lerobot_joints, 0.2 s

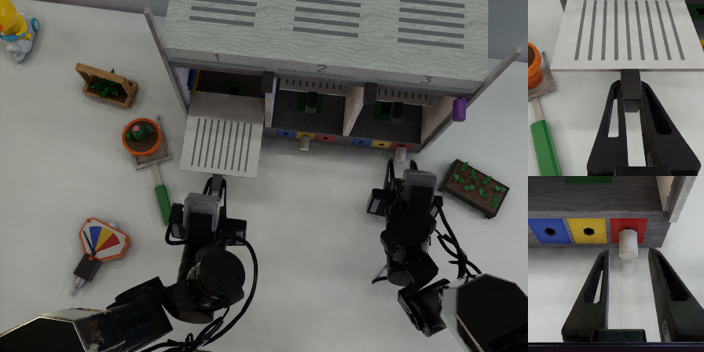R joints 35 124 -33 -67 -29 13, 412 -143 34, 94 5 -35, 5 -100 0, 31. L joints -51 101 -28 -42 50 -24, 315 142 99, 94 5 -33, 5 -100 0, 14. Camera 147 42 855, 25 4 -97, 16 -99 0
{"right_j1.pos": 35.1, "right_j2.pos": 123.7, "right_j3.pos": -33.1, "right_j4.pos": -66.8, "right_j5.pos": -29.2, "right_j6.pos": 12.6, "right_grip.pos": 33, "left_j1.pos": -51.5, "left_j2.pos": 100.9, "left_j3.pos": -28.5, "left_j4.pos": -42.3, "left_j5.pos": 50.0, "left_j6.pos": -24.2, "left_grip.pos": 14}

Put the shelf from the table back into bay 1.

{"right_j1.pos": 35.1, "right_j2.pos": 123.7, "right_j3.pos": -33.1, "right_j4.pos": -66.8, "right_j5.pos": -29.2, "right_j6.pos": 12.6, "right_grip.pos": 33, "left_j1.pos": -46.6, "left_j2.pos": 103.8, "left_j3.pos": -31.2, "left_j4.pos": -45.2, "left_j5.pos": 45.9, "left_j6.pos": -21.0, "left_grip.pos": 0}
